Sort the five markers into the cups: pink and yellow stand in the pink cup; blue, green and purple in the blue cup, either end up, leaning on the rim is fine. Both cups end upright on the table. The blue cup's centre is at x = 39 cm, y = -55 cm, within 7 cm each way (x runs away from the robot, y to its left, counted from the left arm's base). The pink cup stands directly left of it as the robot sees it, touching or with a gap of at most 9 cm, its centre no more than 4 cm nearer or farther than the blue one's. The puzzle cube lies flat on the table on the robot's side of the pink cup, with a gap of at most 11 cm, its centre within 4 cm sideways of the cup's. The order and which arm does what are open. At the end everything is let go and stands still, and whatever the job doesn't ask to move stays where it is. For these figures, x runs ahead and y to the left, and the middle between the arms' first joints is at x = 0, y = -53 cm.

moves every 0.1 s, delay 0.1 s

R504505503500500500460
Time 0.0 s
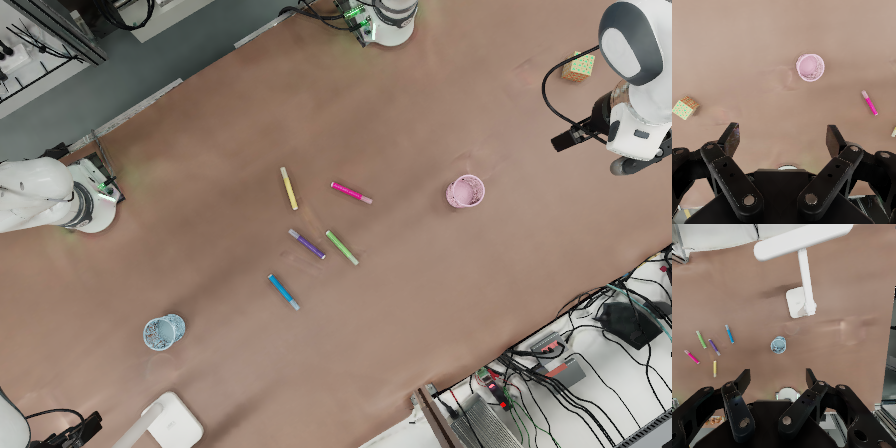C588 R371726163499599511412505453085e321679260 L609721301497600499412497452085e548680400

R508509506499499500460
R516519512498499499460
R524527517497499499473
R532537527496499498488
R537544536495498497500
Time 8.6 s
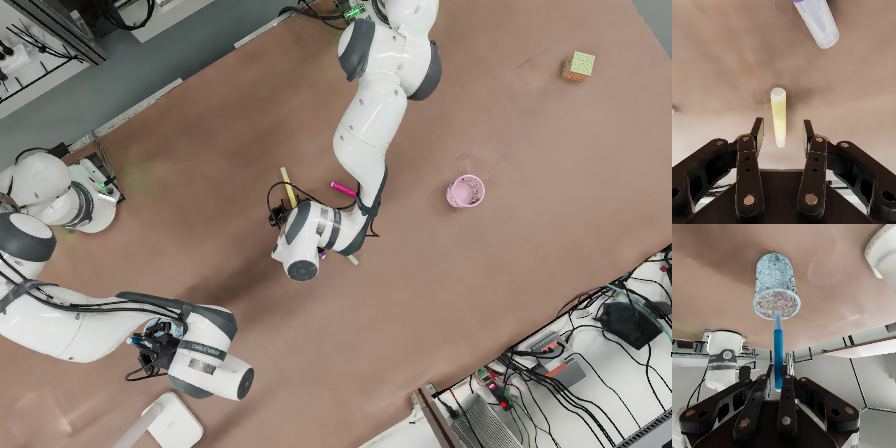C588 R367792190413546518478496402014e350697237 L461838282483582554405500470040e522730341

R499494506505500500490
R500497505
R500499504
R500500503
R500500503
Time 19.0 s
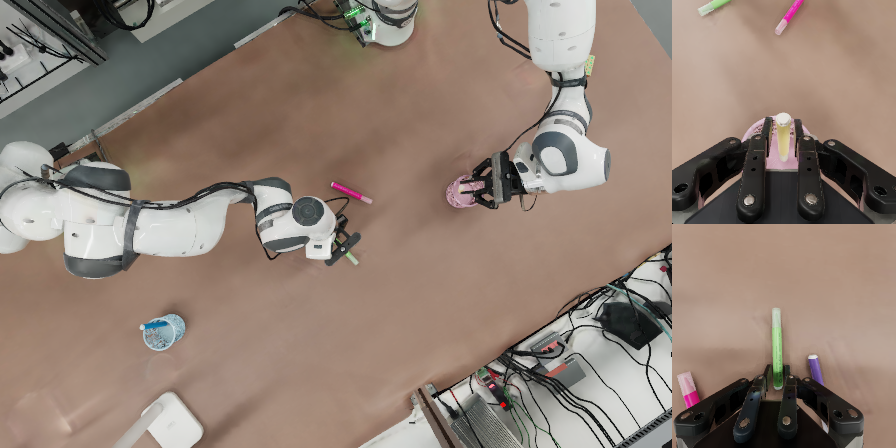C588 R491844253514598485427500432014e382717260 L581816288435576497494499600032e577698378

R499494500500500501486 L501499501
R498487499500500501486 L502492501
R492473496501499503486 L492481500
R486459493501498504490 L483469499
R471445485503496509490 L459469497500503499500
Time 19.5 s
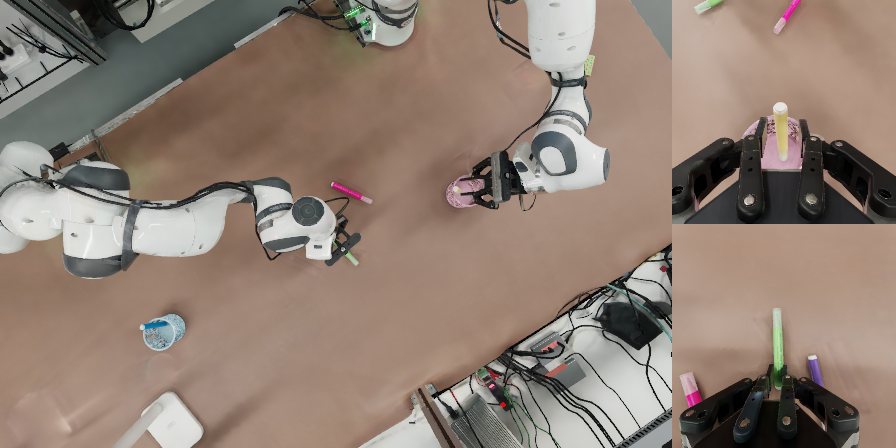C588 R492841252514598484427500432014e380715259 L581814287436577497495500600032e576697378

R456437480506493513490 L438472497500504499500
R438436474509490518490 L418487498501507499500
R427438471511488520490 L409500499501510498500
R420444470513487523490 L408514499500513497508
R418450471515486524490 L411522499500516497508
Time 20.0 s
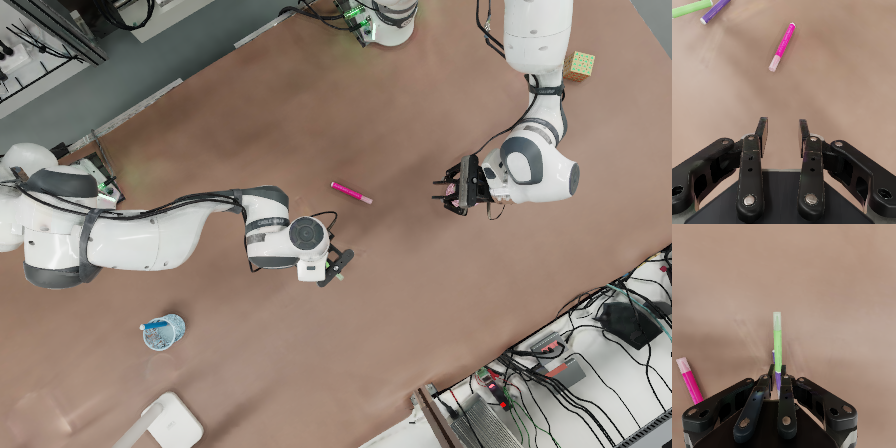C588 R474820238495599489434488426001e370704256 L554810284437578506510501600032e567694377

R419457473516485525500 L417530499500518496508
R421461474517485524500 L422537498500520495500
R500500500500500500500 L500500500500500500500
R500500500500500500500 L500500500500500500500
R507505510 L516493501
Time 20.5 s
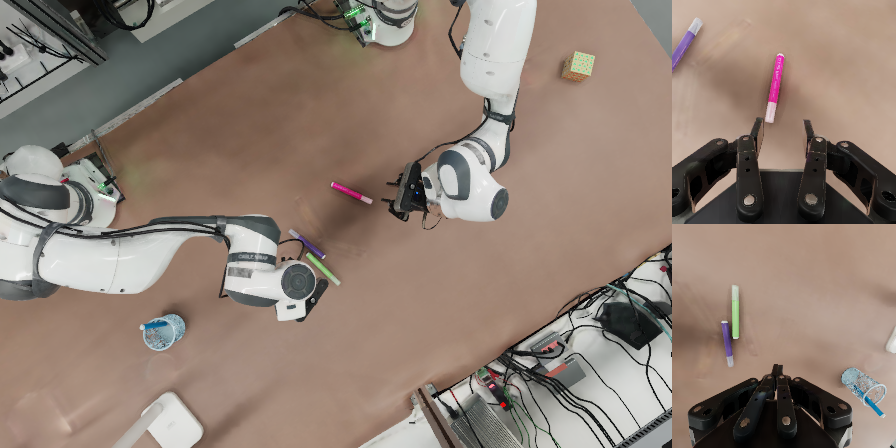C588 R455811226477597494443481420000e362698252 L532818284443581515526500597040e562695372

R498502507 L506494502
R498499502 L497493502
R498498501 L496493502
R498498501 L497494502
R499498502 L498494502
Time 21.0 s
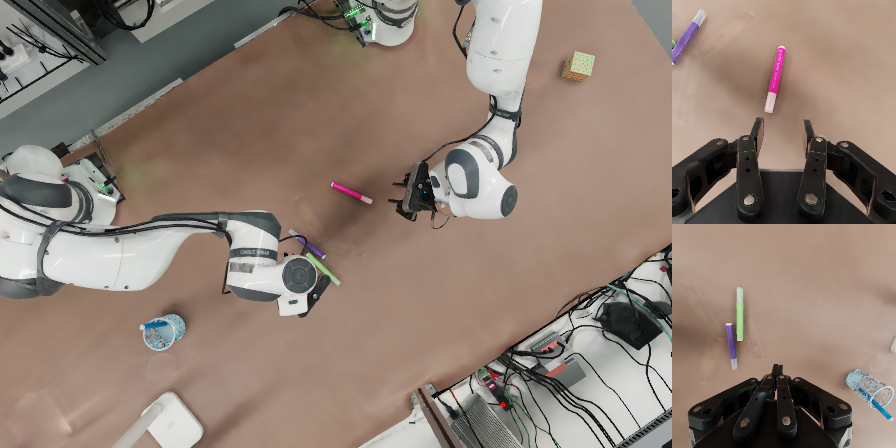C588 R455812227476597493444481420000e363698253 L534817284442580514525501597040e563695373

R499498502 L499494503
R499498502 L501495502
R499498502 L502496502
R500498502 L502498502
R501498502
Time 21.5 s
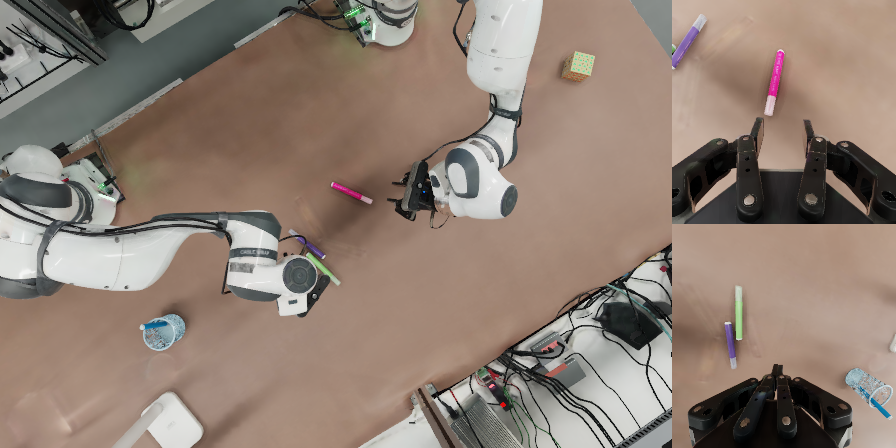C588 R454812227475597494444480420000e363698253 L534816284442580514526501597040e563694373

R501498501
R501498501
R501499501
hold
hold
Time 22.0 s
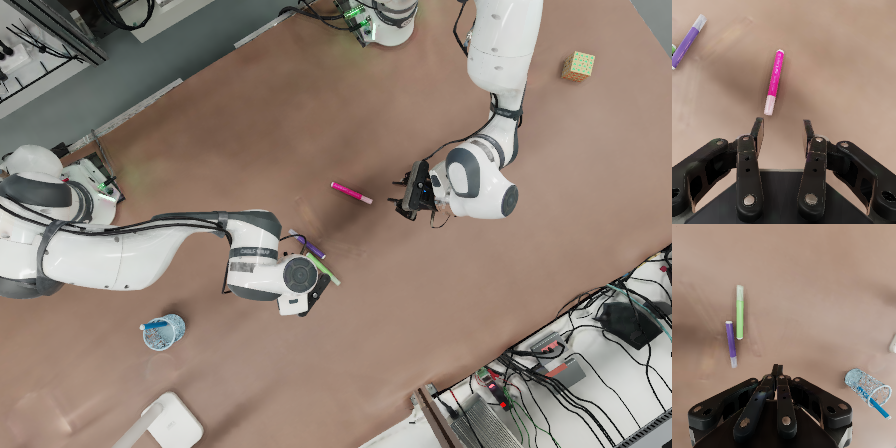C588 R454811228475597494445480419000e363698253 L534816284442580515526501597040e563694373

hold
hold
R501494500501500500540 L500496500
R502489500501500500540 L499491500
R511481499501500500538 L493482499
R519476499501501500526 L488475498
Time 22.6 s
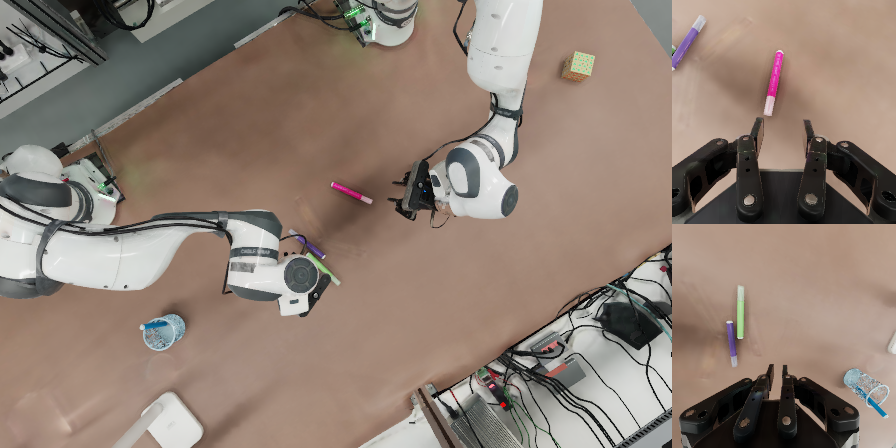C588 R455809227475597493445480419026e363699253 L533815285442580515527501596040e562694374

R536486498501502498513 L474487496501501501500
R552500498502502496500 L463502495501501503500
R563524498503504494500 L458526494503504506500
R569543496503506492500 L457544493504506508500
R567558495504508489500 L463557488504507510500
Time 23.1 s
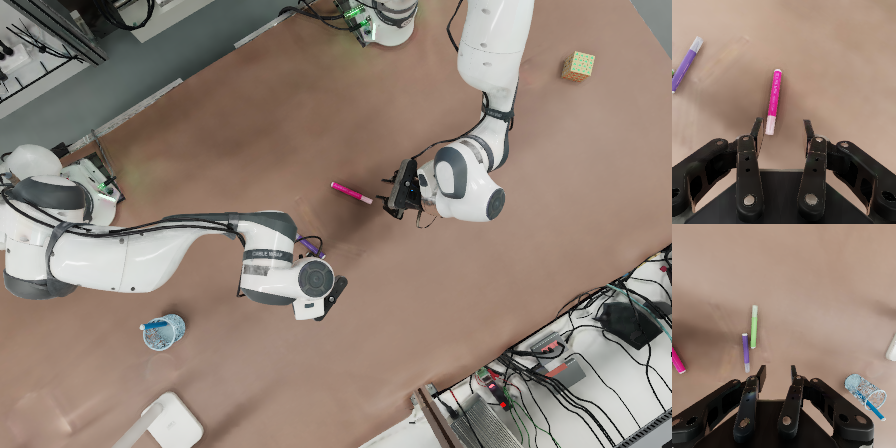C588 R470806226480598495444484419040e369706251 L522814287442579520533499595040e561695371

R566565493503511486500 L471564485504508511500
R557565494503511486500 L481560481503507511500
R548561496502511487500 L488554479502506509500
R536552499502509489500 L494543481500503507500
R528545501501508492500 L496532483499502504500
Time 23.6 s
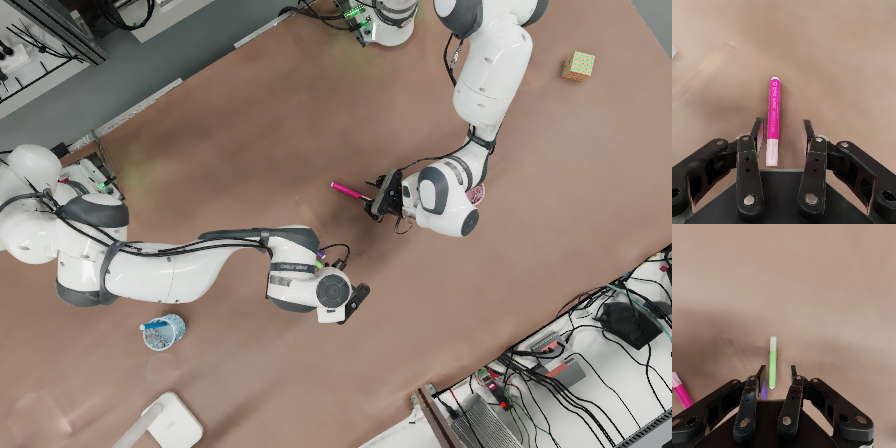C588 R488829224495600500436497423040e379721246 L514833286437572530541498591040e566707360

R519534502500506494500 L498521486
R514525502500505496500 L499513488
R511514501500505497500 L500510489
R509507501499504498500 L500509490
R508503501499504498500 L500510491
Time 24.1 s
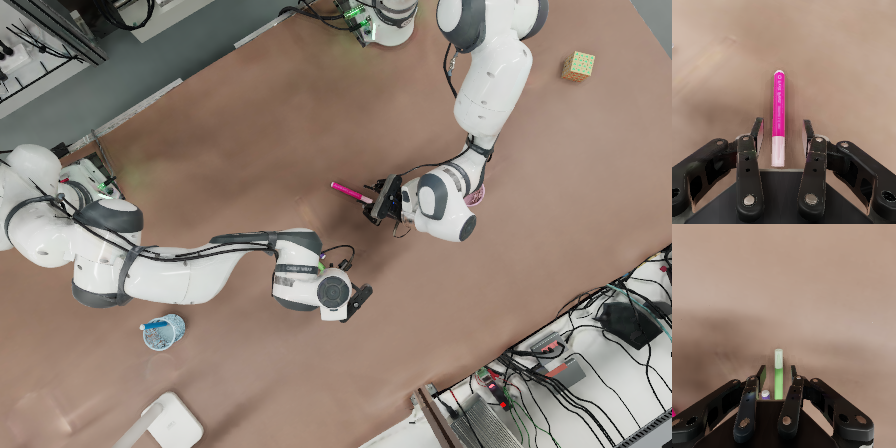C588 R491838224498600502434500425040e382727245 L514835285436571530541499591040e568712357

R507503501499504498500 L500510491
R507504501499504498500 L499509492
R506504501499504498500 L498508493
R505504502500503499500 L498506495
R504504502 L499503497
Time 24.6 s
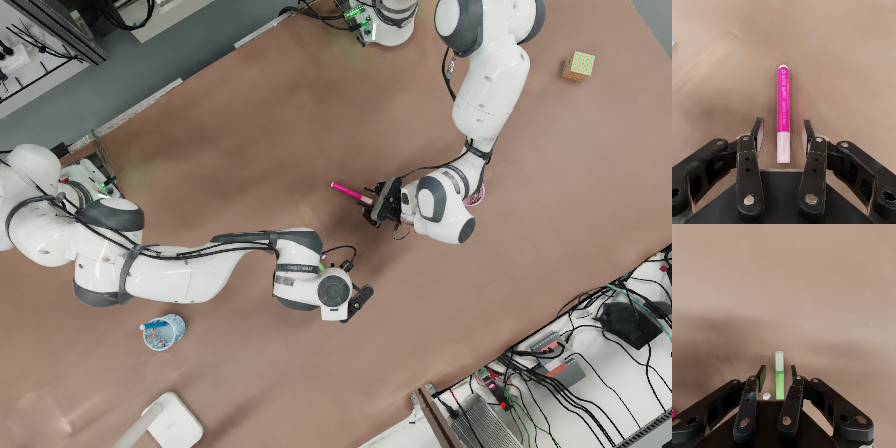C588 R492838224499600500433500426040e382728245 L514838283436571530542500591040e568713355

R503503502
R502501500
L501498501
L501498502
L501498502
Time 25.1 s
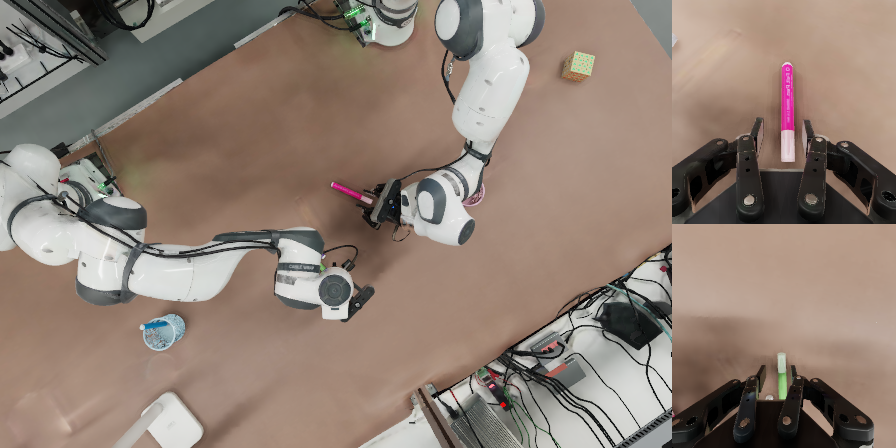C588 R493839224499600501432500427040e383729246 L514838282436571529542500591040e568714355

L501498502
L501498502
L501498502
L501498502
R500507502500501500500 L501498502
R501514503499503500500 L501498502
R500518503499503500500 L502503502
R499520503 L503508502501500500500
R499515502 L503512503
R499510500 L502514504
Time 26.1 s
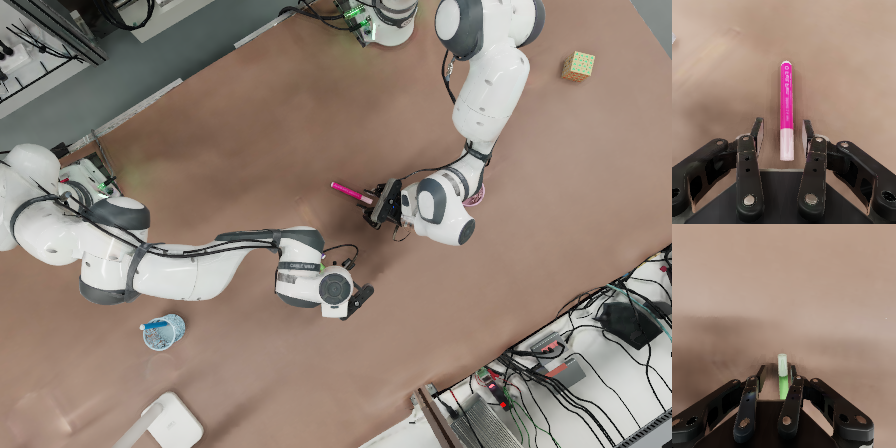C588 R492844225499600502430501428040e384731246 L515839282436571529542500591040e568715354

R499504499 L499514504
L498513503
L497511502
L497509501
L497508500
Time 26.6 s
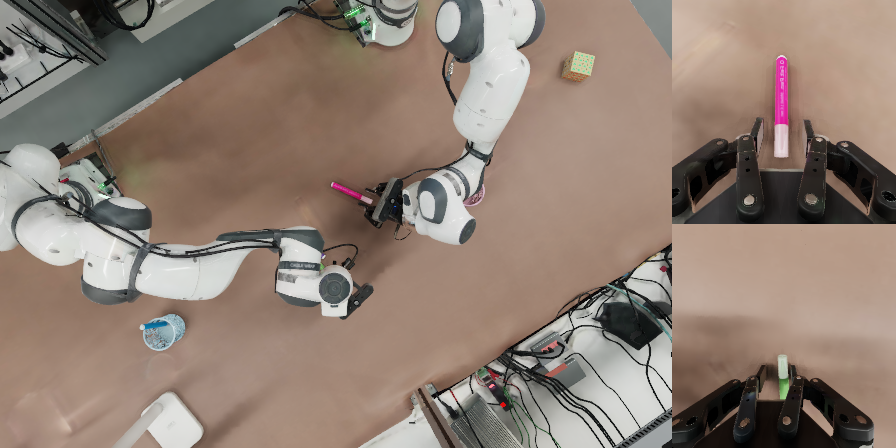C588 R492845225499600502430501429040e384731246 L515841283436571530542499591040e569716354

L497507500
L497507500
R498501500 L498505500
R498501500499500500460 L498503500
R498500500499499500460
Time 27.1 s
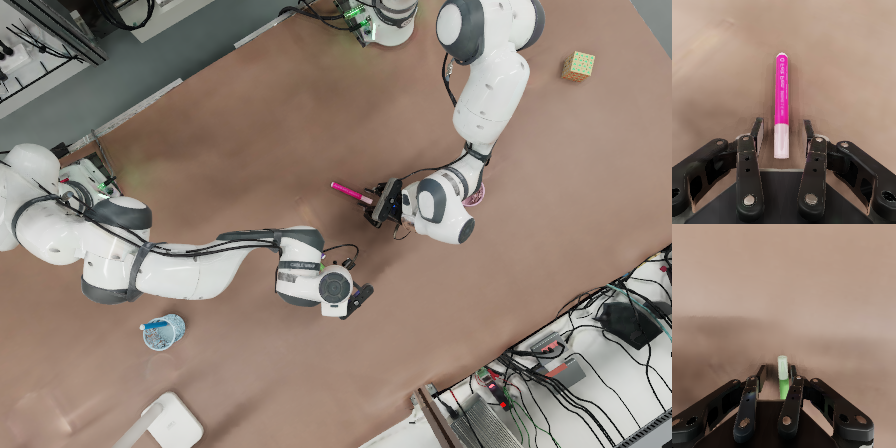C588 R493845225500600501429500429038e384731246 L515843284436571530542499591040e569717354

R497500500499499500462 L499498499500500500460
R497502501500499500478 L500498499500500500460
R497497499500499500485 L500497499500500500461
R498492497500499501485 L500497499500500500475
R497479490498502501485 L500493497500500500485
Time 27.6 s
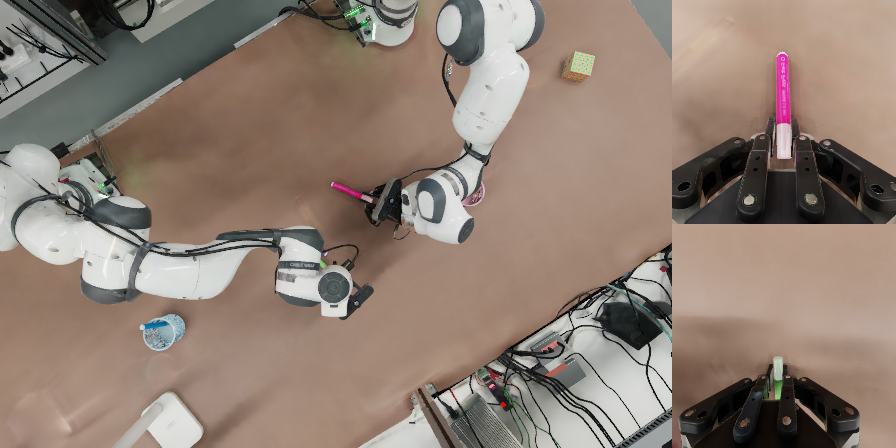C588 R493845225500600500429500429015e384730246 L515843284436570530542499591015e569717353

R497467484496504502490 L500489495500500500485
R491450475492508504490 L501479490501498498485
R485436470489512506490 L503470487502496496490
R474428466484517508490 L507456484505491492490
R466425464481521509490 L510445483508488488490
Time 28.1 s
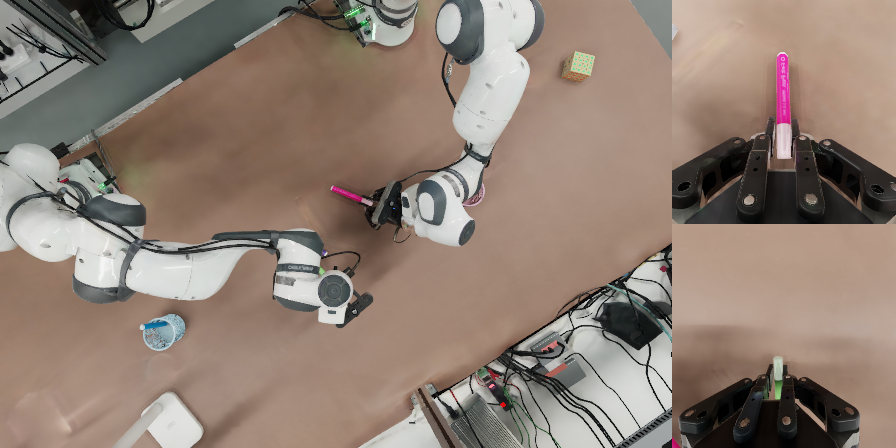C588 R490829215496599490420490441015e381723249 L515837278437573527537498593015e567713355

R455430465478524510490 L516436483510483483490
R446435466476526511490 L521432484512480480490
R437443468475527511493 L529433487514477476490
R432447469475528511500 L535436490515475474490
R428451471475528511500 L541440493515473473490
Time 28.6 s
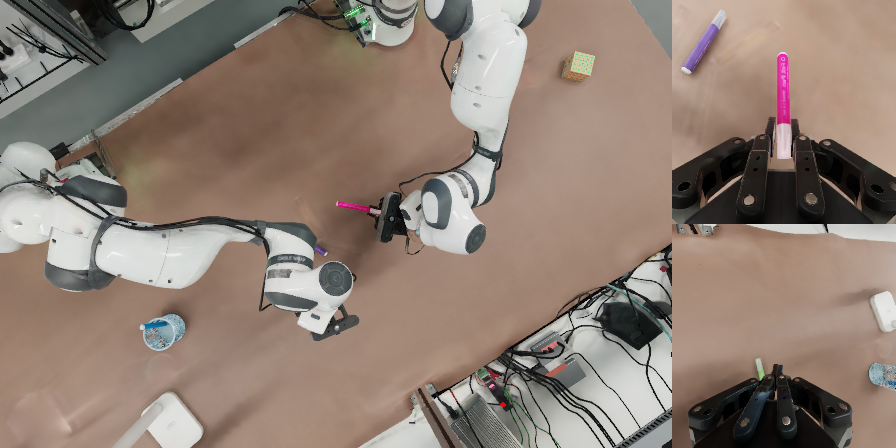C588 R473810204478592467409469474000e378713255 L522817271449583523512480597015e561704360

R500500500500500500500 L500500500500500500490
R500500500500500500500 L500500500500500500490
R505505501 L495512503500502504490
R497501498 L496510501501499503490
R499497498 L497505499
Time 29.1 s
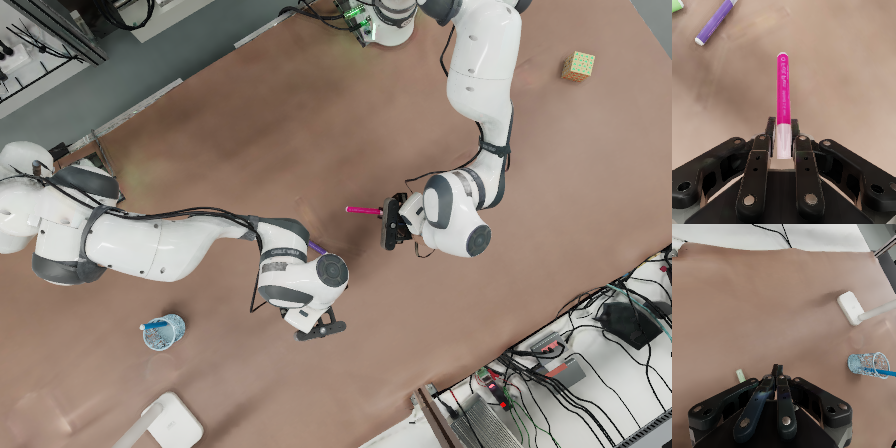C588 R468808202474589463408465482000e376710258 L525812270455586523504476597015e557700363

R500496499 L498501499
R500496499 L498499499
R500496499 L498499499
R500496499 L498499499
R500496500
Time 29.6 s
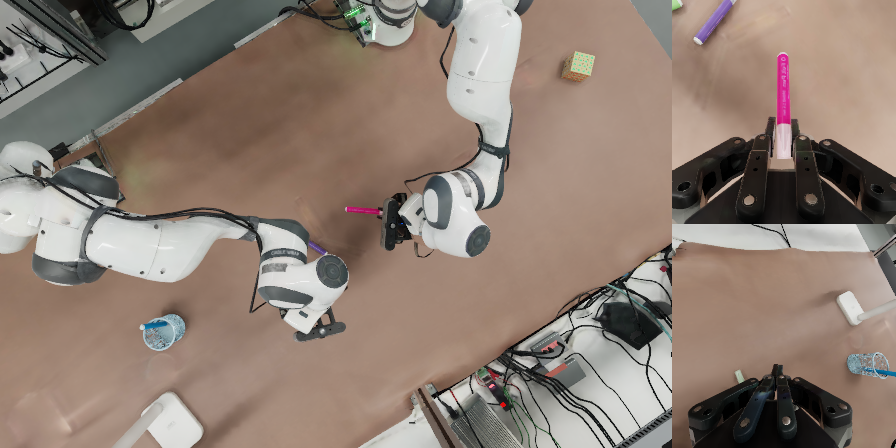C588 R468807201473589463408465483000e376710258 L525812270454586523504476597015e557700362

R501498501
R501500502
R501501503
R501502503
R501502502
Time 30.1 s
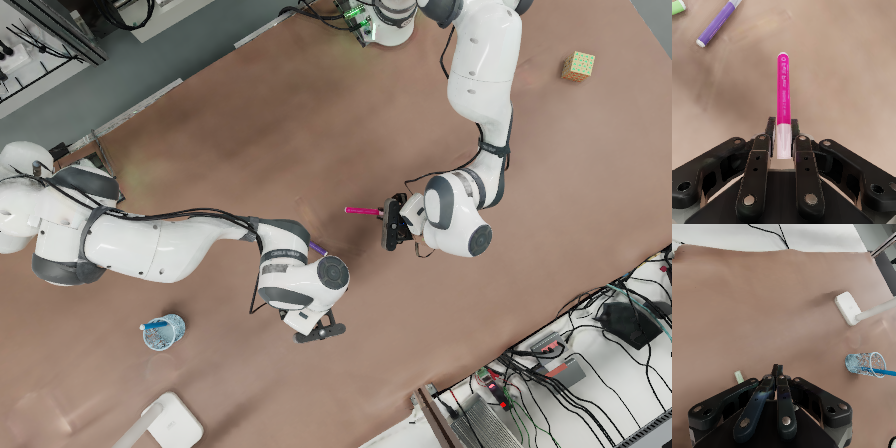C588 R468806201473589463408465483000e376710257 L525812270453586522503477597015e557700362

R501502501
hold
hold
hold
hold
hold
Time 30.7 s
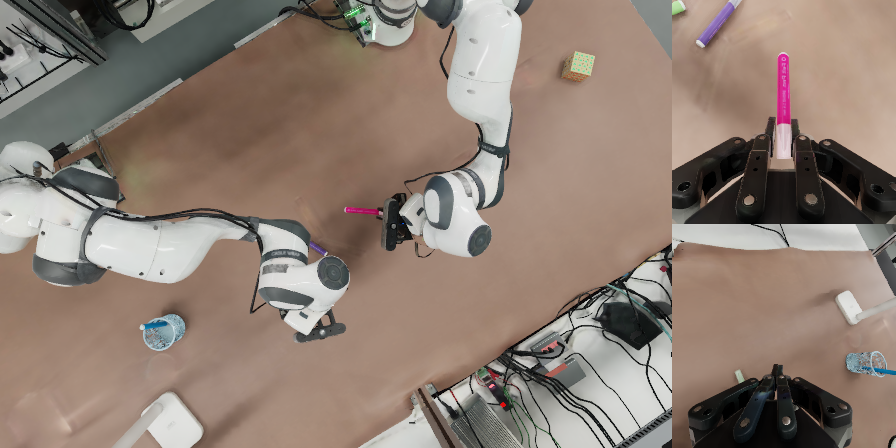C588 R468807201473589464408465483000e376710257 L525812270453586522503476597015e557700362

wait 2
L501497497
L502494493
R500495500500499500540 L506486487501499498490
R500491501500499500540 L510479480502497496490
R501485507500500500538 L518470476505492492490
R501481514500500500526 L526464475507489489490
R502489527500498499513 L538461479510485483490
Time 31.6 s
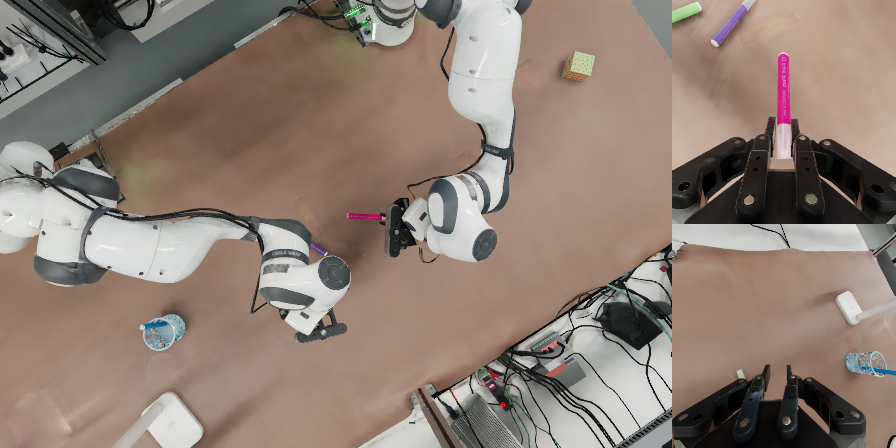C588 R470804203473589464408466483039e376710258 L529804264456588520494475597015e556701362

R503499537500496497500 L546460483512481480490
R502514544500493494500 L553462490513478477490
R500526546500491490500 L556464496514476475490
R497535543500488486500 L559467504515475473490
R492538538499486483500 L560469509515474473490
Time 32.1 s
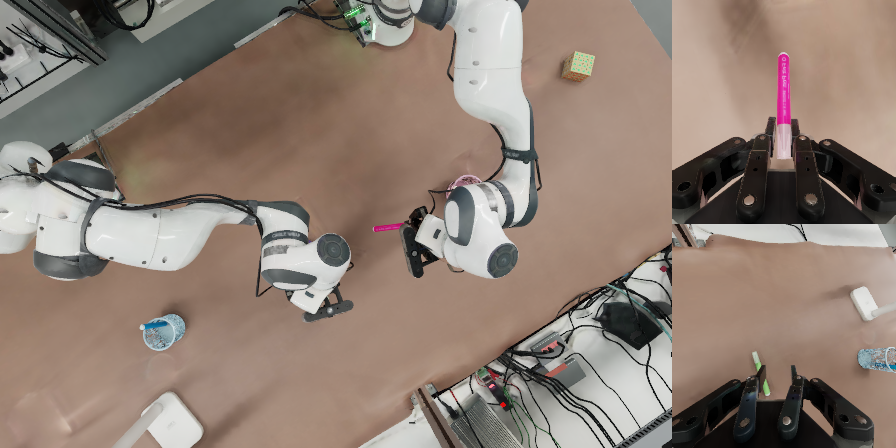C588 R476813219487593465408476470040e375707261 L547791261474593525461467586015e554701361

R488539532499484482500 L561472513514473472490
R486540530498483481500 L562474517514473472490
R484539525499484483500 L562478521514473472490
R484539521499486485500 L562480524514473472490
R484533513499490489500 L561487527514473472490
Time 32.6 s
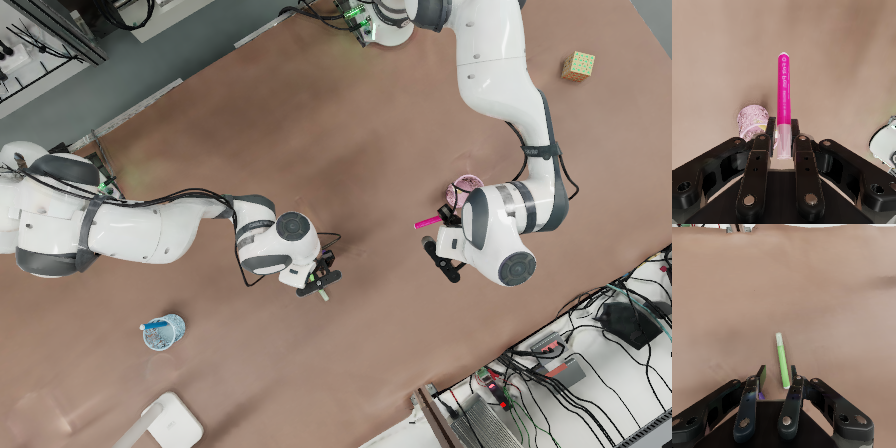C588 R478829228512593466412494453040e372704262 L567784267493594534429471565015e553701360

R486528509499493492500 L560492530514473472490
R490521506499495495500 L554503531514474473490
R493516506499497496500 L548511530513475474490
R495510505499498497500 L535518526512478477490
R495505505498499497500 L525522523511481479490
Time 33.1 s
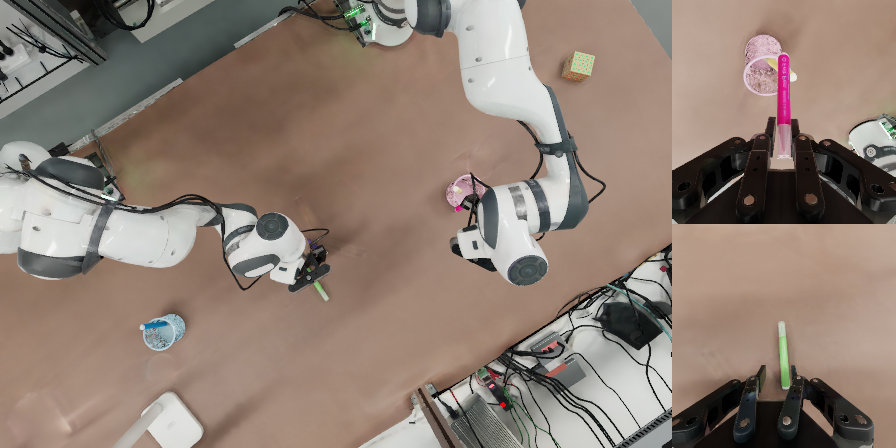C588 R476838229519593468415500448040e373705261 L584785278505588548407486535015e553703359

R494502504498499498500 L516520518509486483490
R494500503498499498500 L511515515507490485490
R494500503 L509506510505493489490
R494500503 L509500508503496491490
R494500503 L510496506503497492490
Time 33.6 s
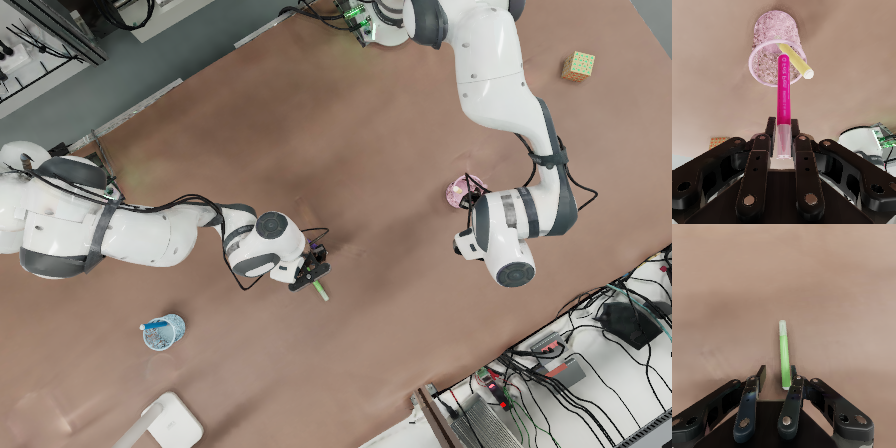C588 R476838230520592467415500447040e373705261 L586792282508584554403494524015e553705356

R494499503 L510496505502498493490
R495498502 L509496505502498493490
R497496500 L509496505502498494490
R497495499 L506496505502499495490
R498495499 L504497504502499497490
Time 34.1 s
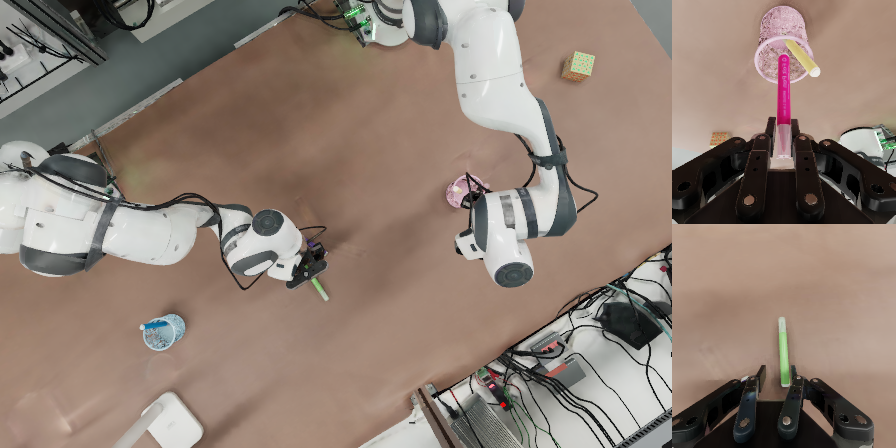C588 R475839230521592467415500447040e373705262 L588791283512582556402499522015e553705356

R499496500 L502498502
hold
hold
hold
R500502500
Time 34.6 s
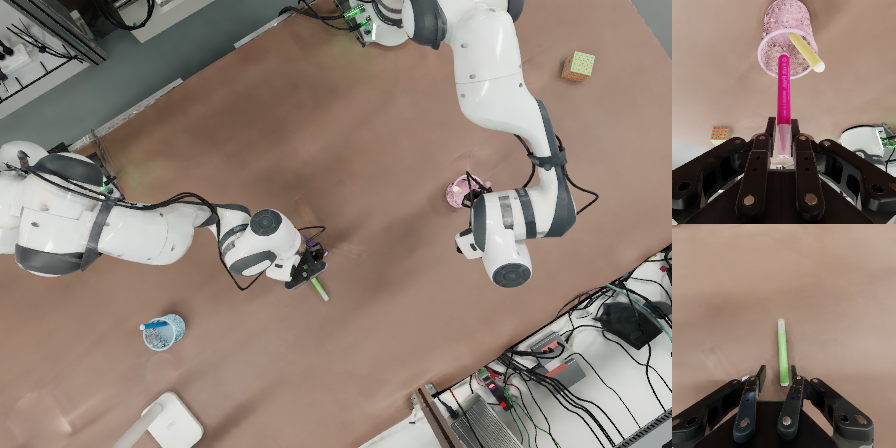C588 R474838230521592467415500447040e372704262 L588791284513582557402500521015e552706356

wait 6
R500508497499499500500 L500508499
R499515493499497500500 L499517499
R498520494 L499532499
R498522496 L499545498
R500519499 L499555499
R502514500 L499558501
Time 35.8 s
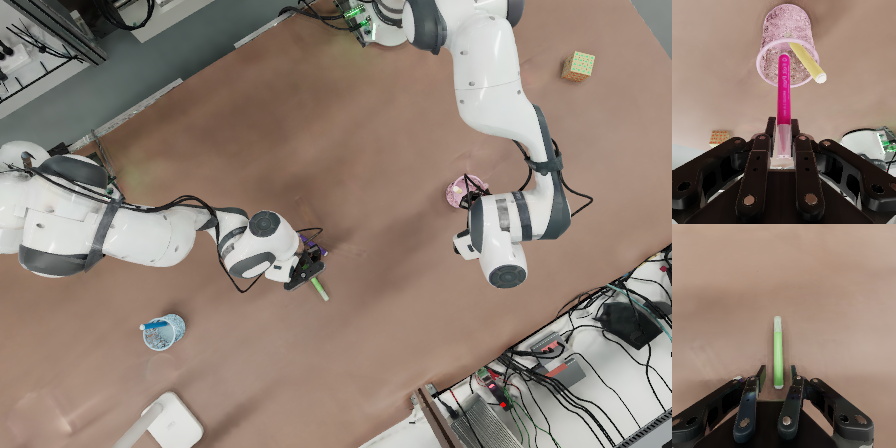C588 R472843229521592466417499445040e373706262 L588802283512581557402500522015e553708354

R503508501 L499551503
R504504500 L500542504
R505502500 L501528504
R505502500 L501518504
R505502500 L501511503
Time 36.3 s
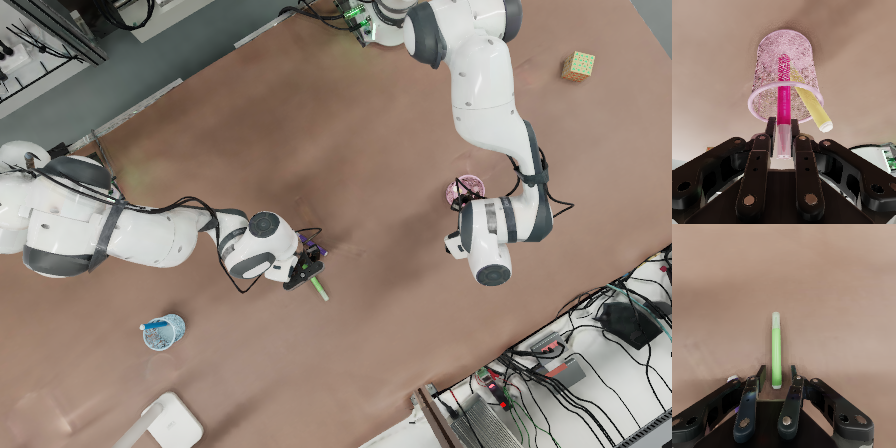C588 R472844229521592466417499445040e374707262 L588814284512581558402499522015e554712351

R504502500 L501508503
R503503500 L501507503
R502502499 L501507503
R502502499500500500460 L501506503
R502500499500500500460 L501506503
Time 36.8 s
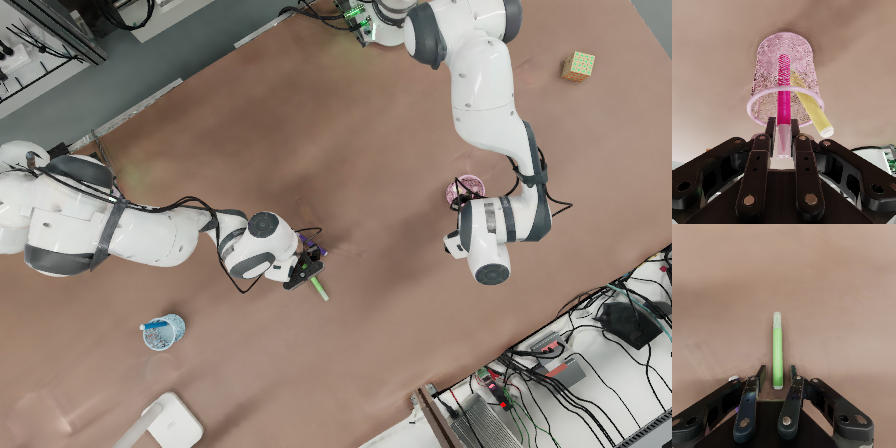C588 R472844229522592467417500445038e375707262 L588816284512581557402499522015e554712351

R502500499500500500462 L501504503
R500500500500500500478 L501501503
R500499501500500500486 L500498502
R500499501500500500486 L499496502
R500499501500500500486 L499495501
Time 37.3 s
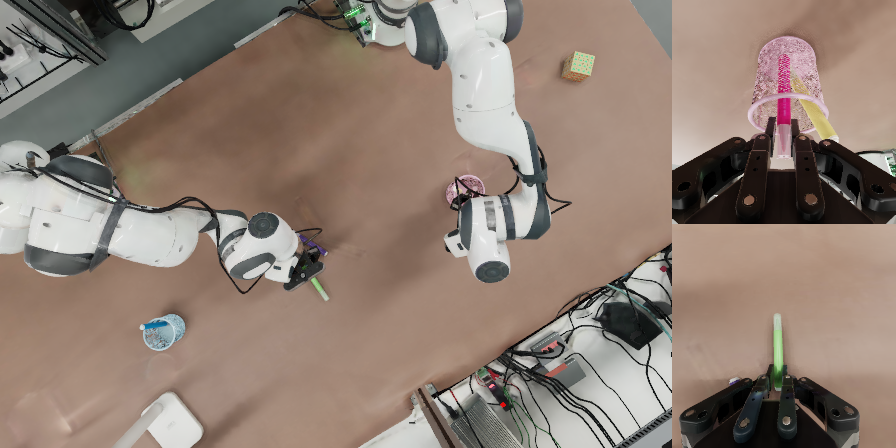C588 R473844229522591466417500445014e375707262 L588817284512581557402500521015e554712351

L499496501
L499498500
hold
L499502500
L499502500
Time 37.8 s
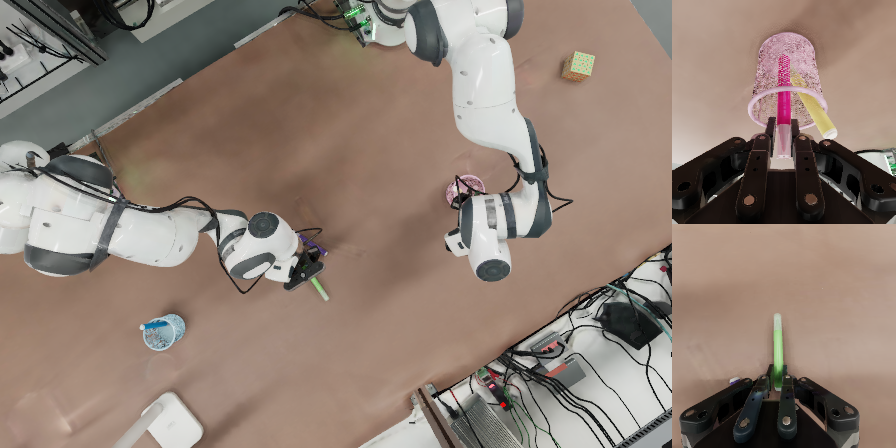C588 R473844229522591466417500445014e375707262 L588816285512582556402500521015e554711352

hold
hold
hold
hold
R499492499 L500500499499500500517
R498485499 L500500499499500500517
